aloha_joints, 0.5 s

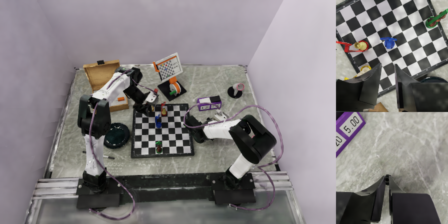R joints 38 95 37 -28 61 83, 269 -263 38, 58 -66 -47, -75 -66 1, 7. L joints -21 121 104 -80 45 99, 330 80 124, -33 -63 -70, -89 45 1, 25. Camera -173 22 953, 52 -4 -86, -4 -100 2
[-0.364, 2.115, 1.811, -1.391, 0.783, 1.724, 0.29, 0.660, 1.653, 0.653, -0.482, 1.070, 1.455, 0.08]

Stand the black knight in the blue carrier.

[-0.315, 1.943, 1.684, -1.315, 0.698, 1.477, 0.29, 0.671, 1.514, 0.715, -0.617, 1.020, 1.364, 0.00]
